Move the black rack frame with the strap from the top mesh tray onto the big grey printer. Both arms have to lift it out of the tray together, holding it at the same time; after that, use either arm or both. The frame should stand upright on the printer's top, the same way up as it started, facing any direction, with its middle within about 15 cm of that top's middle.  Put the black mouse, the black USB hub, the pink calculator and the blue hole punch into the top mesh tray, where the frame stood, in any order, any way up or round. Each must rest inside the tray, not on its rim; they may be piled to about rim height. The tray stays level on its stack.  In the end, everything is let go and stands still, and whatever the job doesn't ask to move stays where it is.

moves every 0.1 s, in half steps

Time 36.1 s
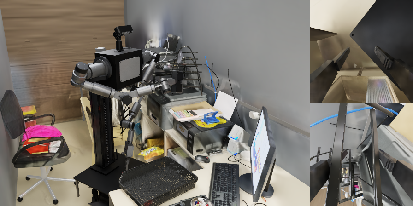C520 R563651773562527573495595469064e452650687 L447791698485595472479524595056e471676776

R510506508e513484494
R508506504
R505508504
R505508504498498501490
R505508504
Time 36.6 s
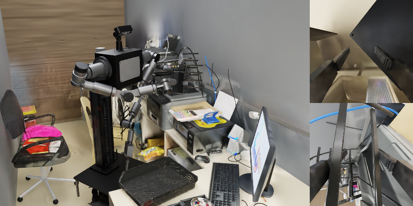C520 R565654774561528574495595468064e454647687 L447791698485595472479524595056e471676776

R502506503
R502506503
R502506503
R502506503
R501504502498500501490
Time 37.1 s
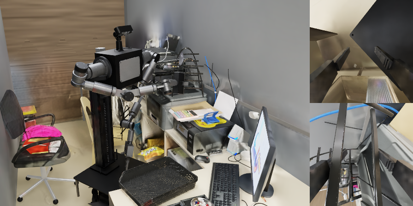C520 R565655774561528574494595468064e454646688 L447791698485595472479524595056e471676776

R503504501
R503504501
R501504502
R501506502
R502506503
